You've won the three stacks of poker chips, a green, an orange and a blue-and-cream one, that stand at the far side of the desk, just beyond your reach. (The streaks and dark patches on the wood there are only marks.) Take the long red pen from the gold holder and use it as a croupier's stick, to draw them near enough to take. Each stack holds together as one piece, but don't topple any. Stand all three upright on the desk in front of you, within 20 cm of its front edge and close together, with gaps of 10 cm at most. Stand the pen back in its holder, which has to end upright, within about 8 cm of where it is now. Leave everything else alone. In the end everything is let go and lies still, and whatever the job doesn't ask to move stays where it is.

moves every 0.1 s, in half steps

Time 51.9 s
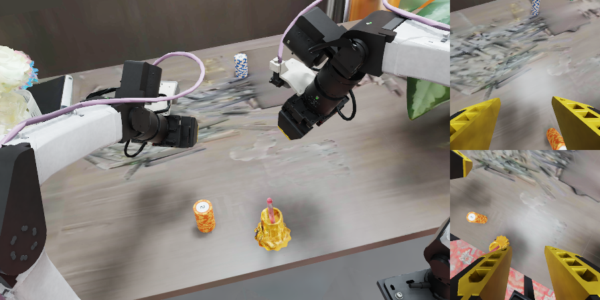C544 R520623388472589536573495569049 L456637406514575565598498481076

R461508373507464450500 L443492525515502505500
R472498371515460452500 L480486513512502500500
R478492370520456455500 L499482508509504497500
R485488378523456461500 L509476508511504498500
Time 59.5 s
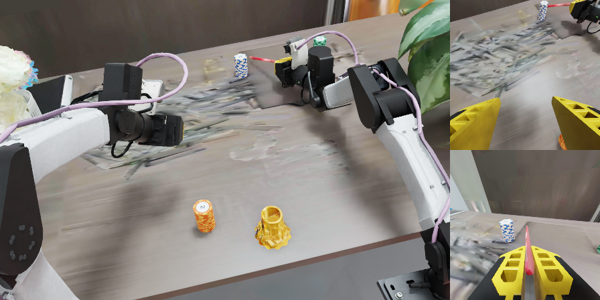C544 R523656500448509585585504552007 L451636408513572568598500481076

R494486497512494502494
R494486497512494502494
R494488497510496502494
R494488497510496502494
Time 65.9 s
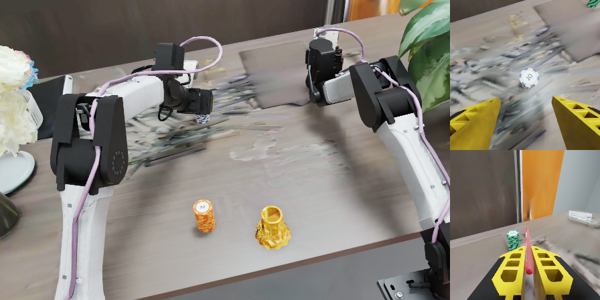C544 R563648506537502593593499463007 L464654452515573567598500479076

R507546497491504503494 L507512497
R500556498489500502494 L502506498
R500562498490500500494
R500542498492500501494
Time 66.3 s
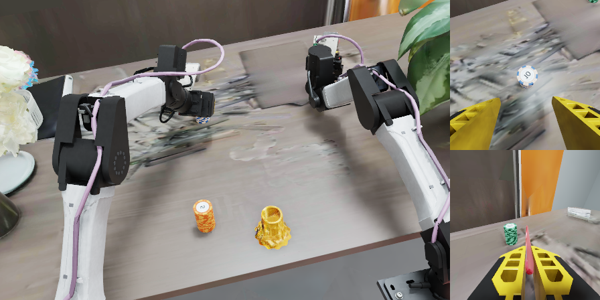C544 R563655505538505593593497463007 L465655451515574566598500478076

R500520498
hold
hold
hold
R488504500499496504494 L501506508502500500500
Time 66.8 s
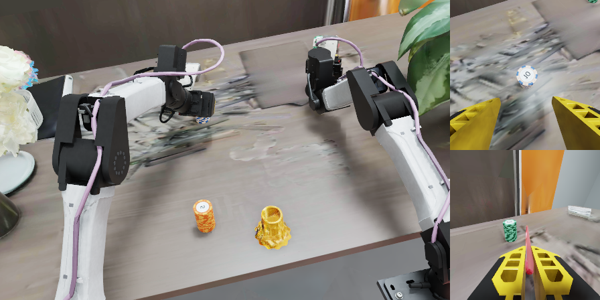C544 R563657505538506592593496463007 L465655451515574566598499478076

R477508502499490504494 L503514517
R461512503497482504494 L507532530
R450516506498476502494 L510550536
R444516508498470502494 L512558539502500500493
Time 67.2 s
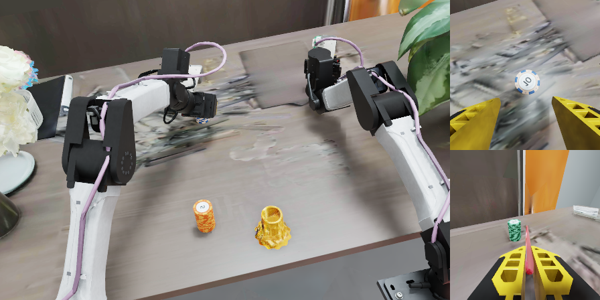C544 R561657506532506595595498468007 L466661456515574566598499478075

R435516509498464502494 L512560537502500500493
R423514509497456504494 L510546534502500500492
R411512507497448504495 L510532534
R404512504497444504495 L509516528
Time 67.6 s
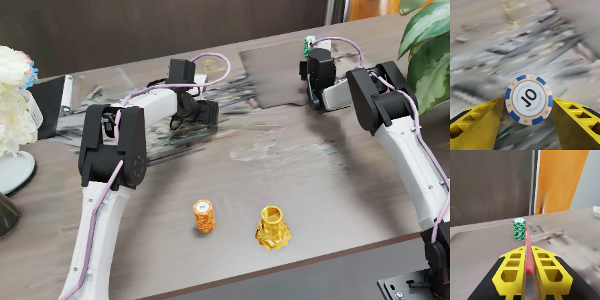C544 R553657508515507599599499485007 L467670461515574565598499478067

R403512499497444504495 L507512519
R404510493497444504495 L505510509502500500460
R404510489497444504495 L504508503502500500460
R403510483497444504495 L502506498500500500460
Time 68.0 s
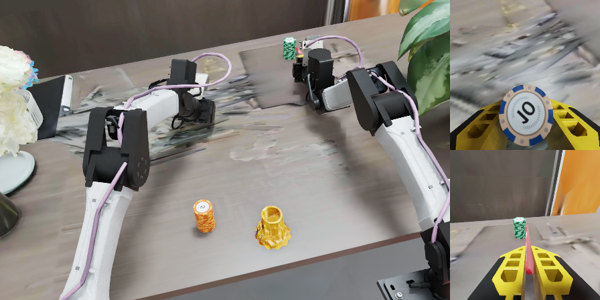C544 R543658508492507599600500508007 L468670463516573566597499477039

R404510479497444504495 L500506500500500500462
R407510474497444504495 L500506500500500502462
R408510470497444504495 L500506500502500502462
R411510466497446504495 L500490502504500501490
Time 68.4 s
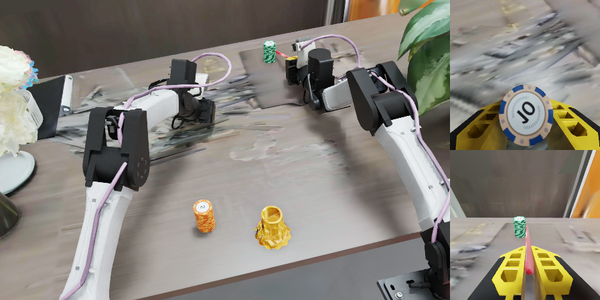C544 R533658506469508595595502531007 L468670463516573566597499477039

R413510462495446503495 L501476504506500501490
R414510459495448503495 L500450500508500499490
R415510455495450503495 L501422496513500498490
R415508451495452503495 L494400462511500498490
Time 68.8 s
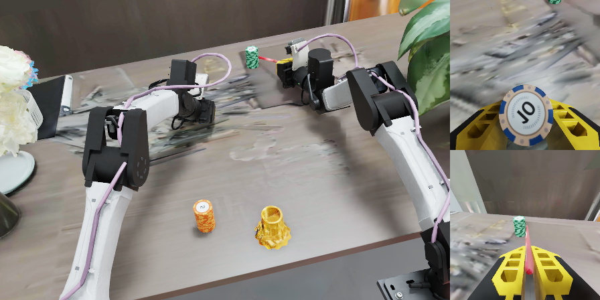C544 R524658502450508587587503549007 L468670461516574566597499477039

R412508448496452501495 L487378433508500499490
R408510443496452501495 L485358402508502499490
R405510439496450501495 L488334396515502497490
R406510433496450501495 L493326389521504496490
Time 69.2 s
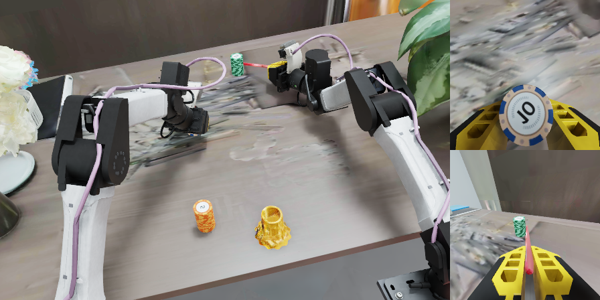C544 R516658496435507576576505565007 L464663442515580559597499477039

R408510431496450501495 L496330386525504494490
R413510428496450501494 L497354378525506494490
R417510427496450501495 L496378371523506494490
R422510423496450501495 L493404367521506496490
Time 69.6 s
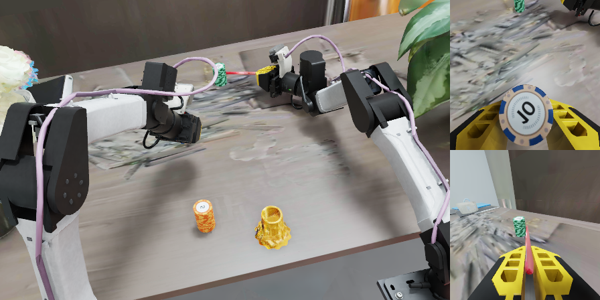C544 R506658489421507561562506578007 L462650418517579559597499474039

R424510422496450501495 L489420364521506496490
R429510421494450501495 L485442363521506494490
R431510417494450501495 L481456365523506494490
R434510415494450501495 L481472377526506492490
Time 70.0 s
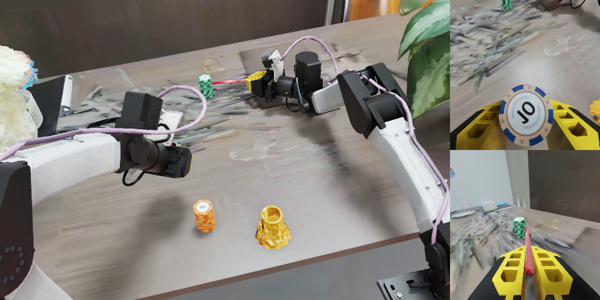C544 R498657480411506545545507589007 L459648391519579559595499470039

R436510412494450501495 L483482387528506493490
R441510410492450501495 L491494423530504491490
R445512409492450501495 L496506451532504489490
R452512414490452500495 L500516486530502491490
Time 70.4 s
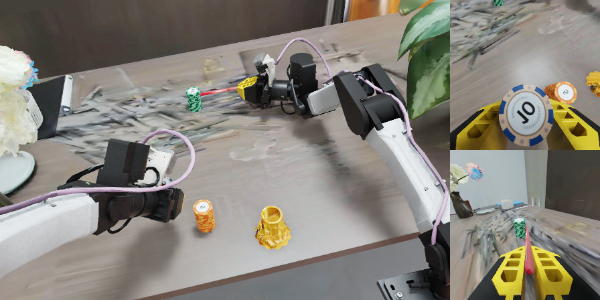C544 R492657471404505526527508596007 L456655374522576561595499467039

R457512419490456500495 L503520505526500492490
R466512439492468499495 L505508515519500493490
R471512458492480499495 L505504517515500495490
R479500482496494499495 L503492515513500496490
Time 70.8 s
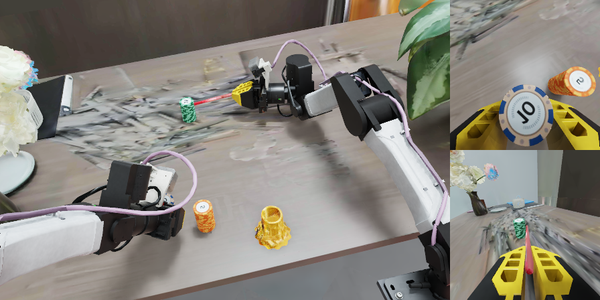C544 R489657465401505515515509598007 L455663371522577560594499467039

R486490500500504500495 L502488511513500496490
R492458521506518503495 L502480511513500496490
R495428540513528504494 L504478513513500496490
R506392560519544507495 L503476515515500497490
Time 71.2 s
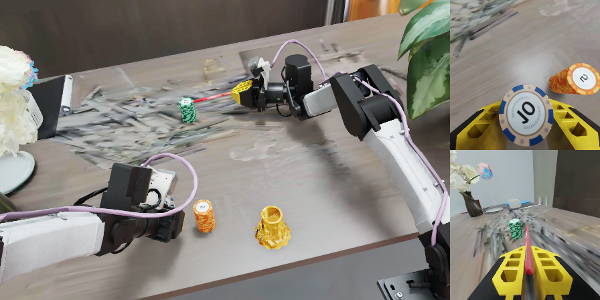C544 R489657468403505522523509597007 L455664371522577560594499467039

R515358576525554510494 L503476515515500497490
R519344568525552510494 L503476515515500497490
R519346556525544510495 L503476515513500496490
R509376530519526509494 L504476513513500496490
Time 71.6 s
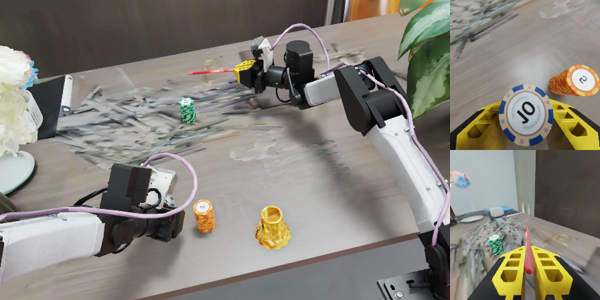C544 R492644478410501544544502590007 L455663371522576561594499467039

R499408508515512507494 L502478511511500498490
R494432497511504506494 L503484509509500497490
R493438495510502504494 L501492504
R493438493510502504494
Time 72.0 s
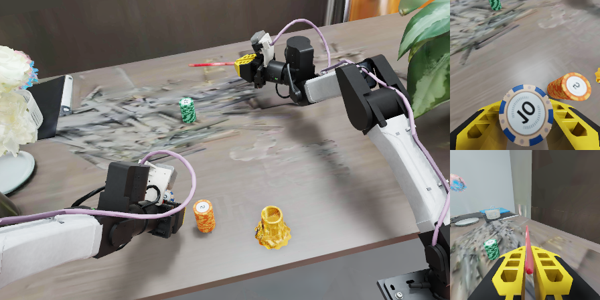C544 R492641480411500546546501589007 L455661373523573565594499467039

R493438493510502504494
R491438492510502504494
R491440492510500504494
R493444493508500503494
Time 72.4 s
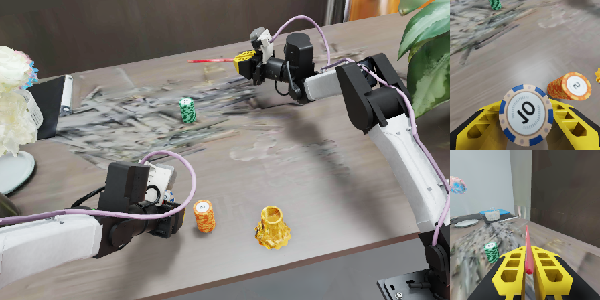C544 R491637479412498547547499588007 L455661373523573565594499467039

R495462493506500503494
R500486498
R502510500
R502520502
